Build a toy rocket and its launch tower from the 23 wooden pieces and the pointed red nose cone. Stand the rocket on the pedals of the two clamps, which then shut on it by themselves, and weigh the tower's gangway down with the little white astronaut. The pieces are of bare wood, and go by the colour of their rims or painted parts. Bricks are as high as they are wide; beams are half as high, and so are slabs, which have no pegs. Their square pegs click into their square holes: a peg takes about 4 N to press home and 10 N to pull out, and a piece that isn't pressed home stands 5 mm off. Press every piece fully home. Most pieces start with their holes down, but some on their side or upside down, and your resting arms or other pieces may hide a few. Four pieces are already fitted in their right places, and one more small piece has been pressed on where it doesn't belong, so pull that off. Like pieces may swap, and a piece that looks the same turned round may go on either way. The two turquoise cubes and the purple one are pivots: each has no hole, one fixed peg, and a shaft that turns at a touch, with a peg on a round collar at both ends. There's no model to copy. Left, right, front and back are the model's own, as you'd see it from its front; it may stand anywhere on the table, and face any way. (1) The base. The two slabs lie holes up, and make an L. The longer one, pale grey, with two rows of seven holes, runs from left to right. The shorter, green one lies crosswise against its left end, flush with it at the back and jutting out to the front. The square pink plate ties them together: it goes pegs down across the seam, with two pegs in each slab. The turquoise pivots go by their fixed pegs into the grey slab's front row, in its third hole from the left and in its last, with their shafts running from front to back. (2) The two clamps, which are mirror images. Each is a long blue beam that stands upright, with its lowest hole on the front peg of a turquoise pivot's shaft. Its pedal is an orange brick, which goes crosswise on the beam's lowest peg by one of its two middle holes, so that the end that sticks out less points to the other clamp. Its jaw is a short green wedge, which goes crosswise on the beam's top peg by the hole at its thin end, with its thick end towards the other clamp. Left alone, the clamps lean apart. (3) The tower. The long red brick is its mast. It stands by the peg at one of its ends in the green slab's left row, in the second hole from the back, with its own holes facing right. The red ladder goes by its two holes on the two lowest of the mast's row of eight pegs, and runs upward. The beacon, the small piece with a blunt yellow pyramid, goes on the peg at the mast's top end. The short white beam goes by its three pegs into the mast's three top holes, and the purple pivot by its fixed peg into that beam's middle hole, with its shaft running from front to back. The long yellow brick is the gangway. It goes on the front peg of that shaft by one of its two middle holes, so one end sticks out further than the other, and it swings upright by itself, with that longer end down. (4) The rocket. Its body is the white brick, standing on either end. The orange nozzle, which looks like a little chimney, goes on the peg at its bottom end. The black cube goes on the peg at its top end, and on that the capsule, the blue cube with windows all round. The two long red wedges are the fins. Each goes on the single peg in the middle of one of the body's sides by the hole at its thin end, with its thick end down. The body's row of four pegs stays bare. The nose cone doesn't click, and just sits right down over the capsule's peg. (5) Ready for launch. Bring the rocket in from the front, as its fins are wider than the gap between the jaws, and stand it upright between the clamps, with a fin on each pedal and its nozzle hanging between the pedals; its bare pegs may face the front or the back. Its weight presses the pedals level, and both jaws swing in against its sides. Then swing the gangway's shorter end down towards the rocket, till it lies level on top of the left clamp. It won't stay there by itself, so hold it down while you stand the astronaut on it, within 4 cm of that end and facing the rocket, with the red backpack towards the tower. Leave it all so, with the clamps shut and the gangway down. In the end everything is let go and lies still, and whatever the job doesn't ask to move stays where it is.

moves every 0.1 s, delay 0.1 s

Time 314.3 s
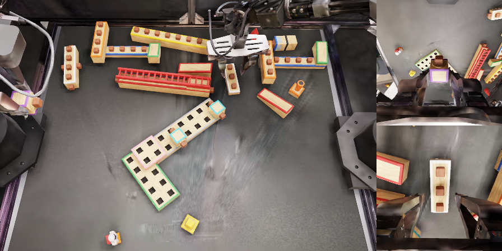C566 R530672368501600499401500487045 L430611311531595500500500600031

R500512501
R501510501
R501509500
R500509500
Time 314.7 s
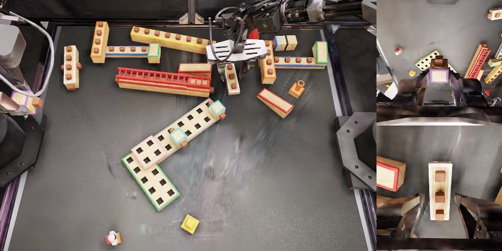C566 R530677368500600499401500487044 L430611311531595500500500600031

R500509500
R501508500
R500504500
R501503499
